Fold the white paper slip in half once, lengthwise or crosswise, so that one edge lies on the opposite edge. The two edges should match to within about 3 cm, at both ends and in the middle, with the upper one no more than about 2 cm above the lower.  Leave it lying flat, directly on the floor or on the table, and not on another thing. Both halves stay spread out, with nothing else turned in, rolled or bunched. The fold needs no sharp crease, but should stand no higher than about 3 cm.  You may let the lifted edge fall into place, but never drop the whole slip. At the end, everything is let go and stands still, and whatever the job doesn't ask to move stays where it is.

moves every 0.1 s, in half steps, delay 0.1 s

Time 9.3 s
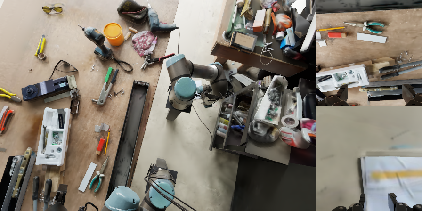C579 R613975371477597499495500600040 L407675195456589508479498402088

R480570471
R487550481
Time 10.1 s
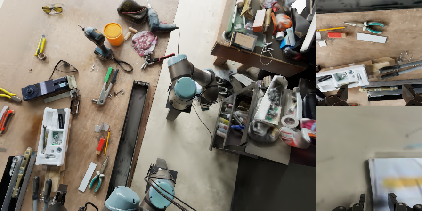C579 R610986367474597499496500600040 L407675195456589508479498402088

hold
hold
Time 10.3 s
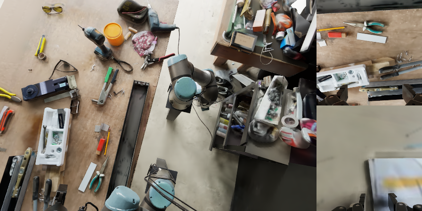C579 R610986367474597499496500600040 L407675195456589508479498402088

hold
R502498499500500500461
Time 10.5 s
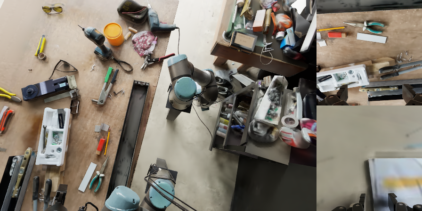C579 R610986367474597499496500600040 L407675195456589508479498402088

R500498500500500500461
R500498500500500500461
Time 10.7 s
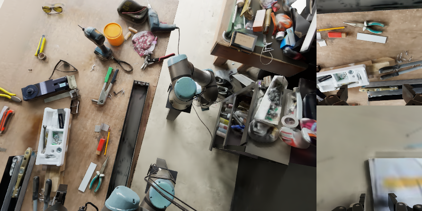C579 R610986367474597499496500600040 L407675195456589508479498402088

hold
R504498501499500498471
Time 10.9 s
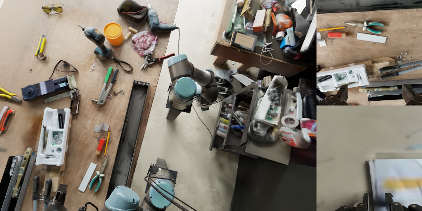C579 R609986367474596499496500600022 L407675195456589508479498402088

R504498501499500498486
R504500501499500498492
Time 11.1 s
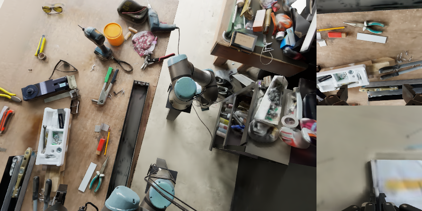C579 R609986367474597499496500600009 L407675195456589508479498402088

R503500501500500500492
R501500502500500500492
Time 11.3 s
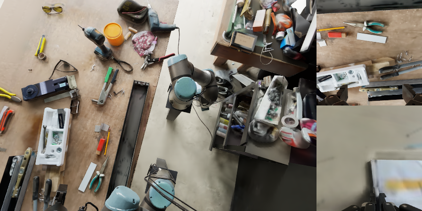C579 R610986367474597499496500600009 L407675195456589508479498402088

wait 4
R498486501
R498472501
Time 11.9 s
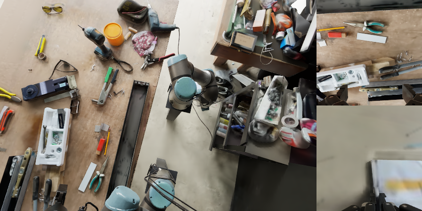C579 R610986367474597499496500600009 L407675195456589508479498402088

R498444507
R499422511
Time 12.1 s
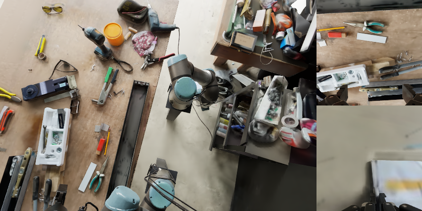C579 R610985367474597499496500600009 L407675195456589508479498402088

R499404523
R499392534
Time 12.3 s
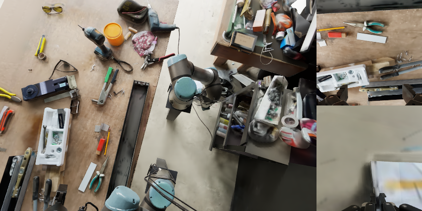C579 R610981368474597499496500600009 L407675195456589508479498402088

R499390547
R498392556
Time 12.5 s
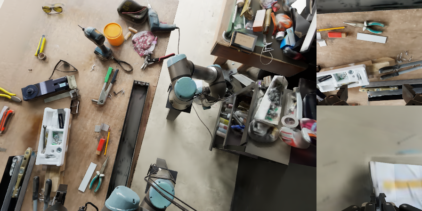C579 R610975369474597499496500600009 L407675195456589508479498402088

R498408556
R496424552
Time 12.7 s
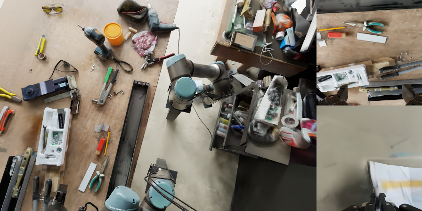C579 R610968373474597499496500600009 L407675195456589508479498402088

R498448537
R498468524
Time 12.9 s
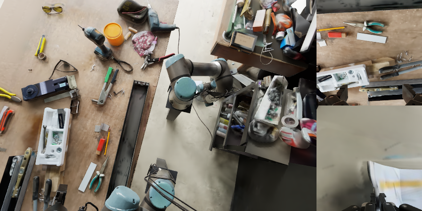C579 R610963376474597499496500600009 L407675195456589508479498402088

R498482513
R500490506
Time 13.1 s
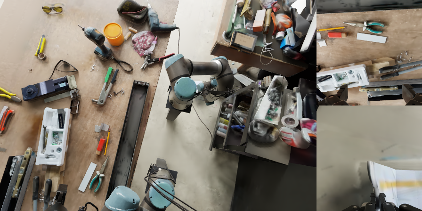C579 R609961378474597499496500600009 L407675195456589508479498402088

R501496502
hold
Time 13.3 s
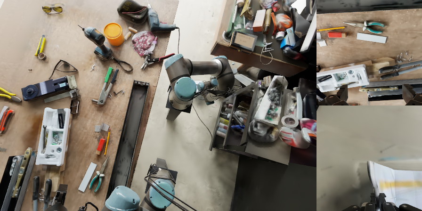C579 R609960378474597499496500600009 L407675195456589508479498402088

hold
R499502498
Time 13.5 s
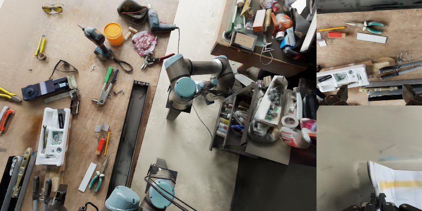C579 R609960378474597499496500600009 L407675195456589508479498402088

R499504498
R499504498
R499502498
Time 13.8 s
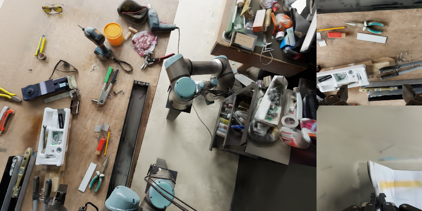C579 R610960378474597499496500600009 L407675195456589508479498402088

R497502497
R497502497
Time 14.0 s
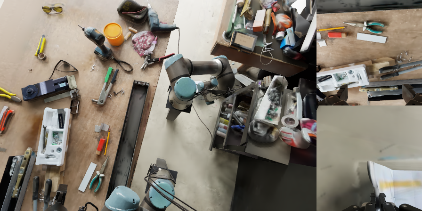C579 R610960378475597499496500600009 L407675195456589508479498402088

hold
hold
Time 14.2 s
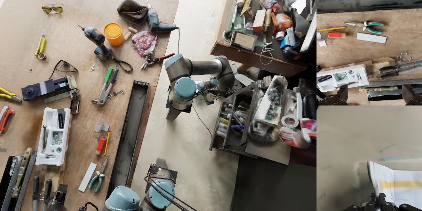C579 R610960378474597499496500600009 L407675195456589508479498402088

hold
R501494516499502498492
R504490530501502496492
R508484563503502491492
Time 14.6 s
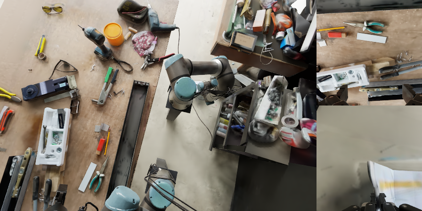C579 R609960378474597499496500600009 L407675195456589508479498402088

R513480589504502486492
R513488614505502484492
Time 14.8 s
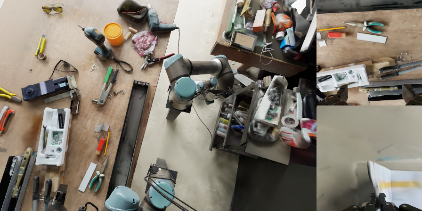C579 R609960381476597499496500600009 L407675195456589508479498402088

R512498629506502481492
R510520636508502478492
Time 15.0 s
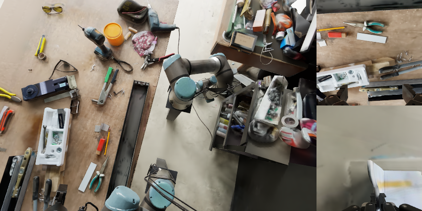C579 R610959387479598500497499600009 L407675195456589508479498402088

R505538635508502478492
R498562625508502478492
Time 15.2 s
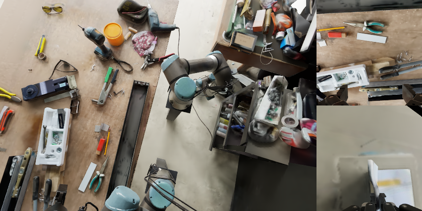C579 R611959395483599502497498600009 L407675195456589508479498402088

R498578619508502478492
R497590604506502479492
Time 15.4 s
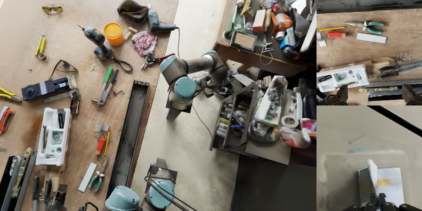C579 R611963403488599503497496600009 L407675195456589508479498402088

R497596592506504479492
R497586573504502482492
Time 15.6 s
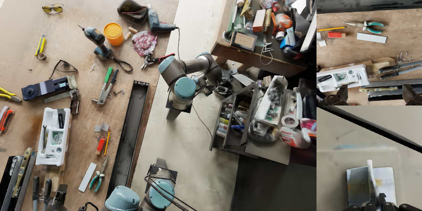C579 R611968409492600505498495600009 L407675195456589508479498402088

R498574556504502486492
R492552534503502491492
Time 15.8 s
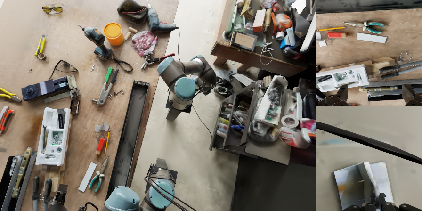C579 R612974415497600506498494600009 L407675195456589508479498402088

R485538513
R489520506
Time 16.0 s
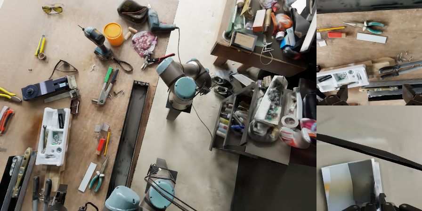C579 R612977417499600507498493600008 L407675195456589508479498402088

R491512499
R490508495
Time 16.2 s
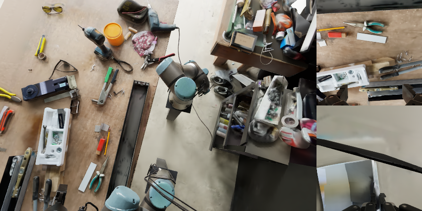C579 R612978418500600508498492600008 L407675195456589508479498402088

R490508495
R491506492
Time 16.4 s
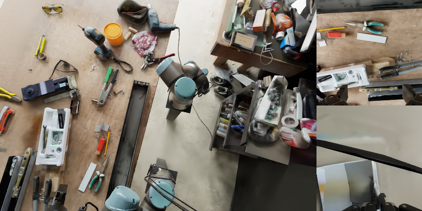C579 R612978418500600508498492600008 L407675195456589508479498402088

R491506492
R491506492
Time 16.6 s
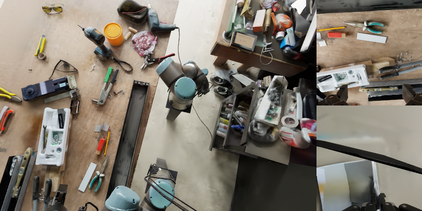C579 R612978419501600508498492600008 L407675195456589508479498402088

R491506492
R491506492
R489506493
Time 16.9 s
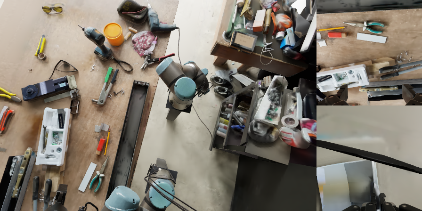C579 R612979419501600508498492600008 L407675195456589508479498402088

R489506493
R489506493
R489506493499500503514
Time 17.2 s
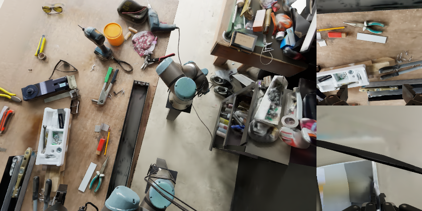C579 R612979419501600508498492600008 L407675195456589508479498402088

R491506492497500503510
R491504492497500503510
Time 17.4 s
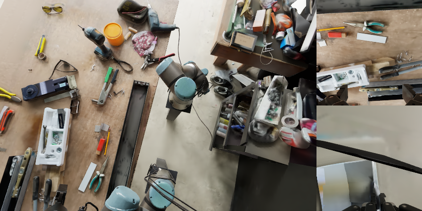C579 R612979419501600508498492600008 L407675195456589508479498402088

R489504493498500501510
R492504494498500501506
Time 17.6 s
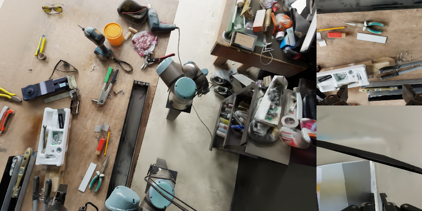C579 R611979418500600507499493600016 L407675195456589508479498402088

hold
R501498504
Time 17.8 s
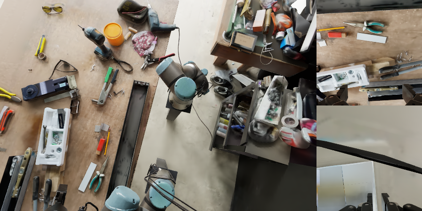C579 R611980417499600506499494600018 L407675195456589508479498402088

R501498504
R503498503
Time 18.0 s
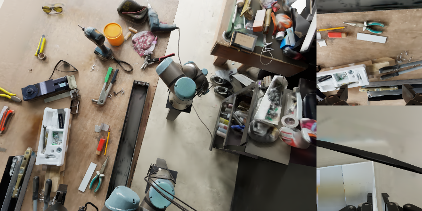C579 R610980417500600506499494600018 L407675195456589508479498402088

R503498503
R503498503
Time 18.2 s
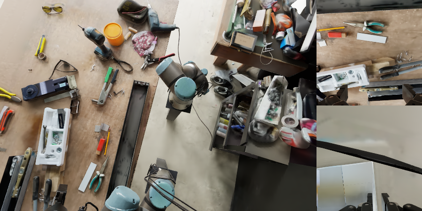C579 R610980417500600506499494600018 L407675195456589508479498402088

hold
hold
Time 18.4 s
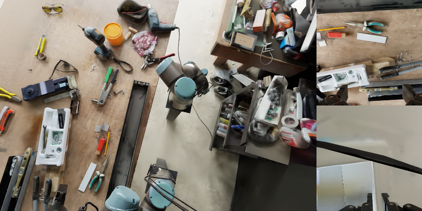C579 R611979417500600506499494600018 L407675195456589508479498402088

R501480502500500500509
R499462503500500500509
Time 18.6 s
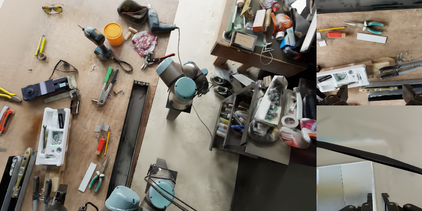C579 R611979418500600506499494600018 L407675195456589508479498402088

R499420498501500502540
R501386496499500503540
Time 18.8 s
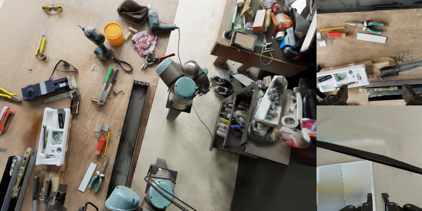C579 R611977418500600506499494600020 L407675195456589508479498402088

R511352477496498506540
R521328461491496511540
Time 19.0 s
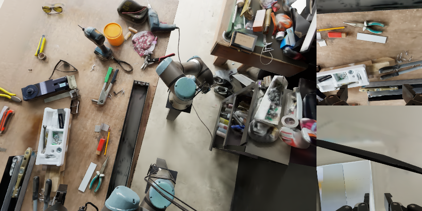C579 R611972418499600506498494600032 L407675195456589508479498402088

R532324443489496512540
R540328430488496515536
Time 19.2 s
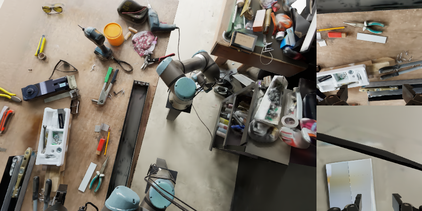C579 R613962416497600505498495600056 L407675195456589508479498402088

R538356432489496512528
R534382438491496511523
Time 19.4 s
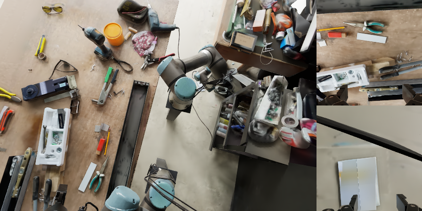C579 R615952413495600502497498600069 L407675195456589508479498402088

R523420454492498509516
R513450470496498506505
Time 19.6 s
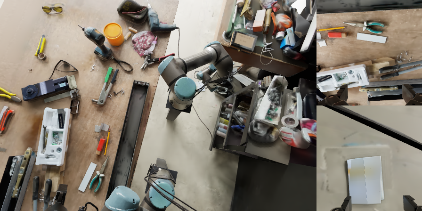C579 R617944409492600500496500600086 L407675195456589508479498402088

R506474481
R503488489
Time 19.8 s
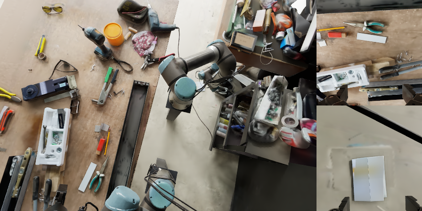C579 R618940407491600499496501600088 L407675195456589508479498402088

R500496494
R501498496
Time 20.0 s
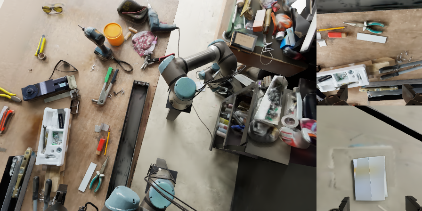C579 R619939407490600499496501600088 L407675195456589508479498402088

hold
hold
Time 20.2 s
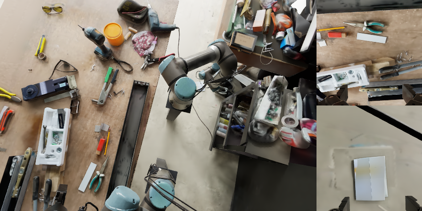C579 R619939406490600499496501600088 L407675195456589508479498402088

hold
hold
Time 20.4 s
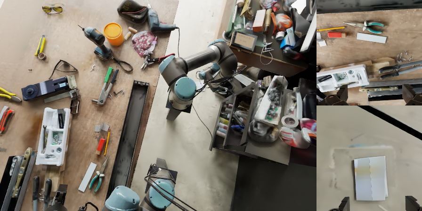C579 R619939406490600499496501600088 L407675195456589508479498402088

hold
hold
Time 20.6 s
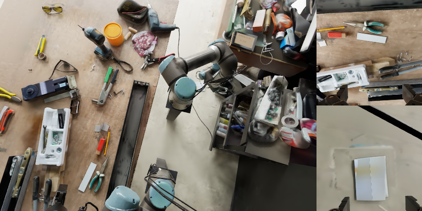C579 R619939406490600499496501600088 L407675195456589508479498402088

hold
hold
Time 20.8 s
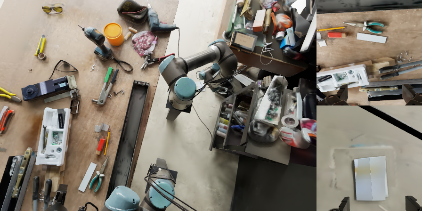C579 R619939406490600499496501600088 L407675195456589508479498402088

hold
hold
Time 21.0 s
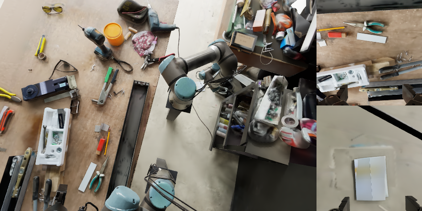C579 R619939406490600499496501600088 L407675195456589508479498402088

hold
hold
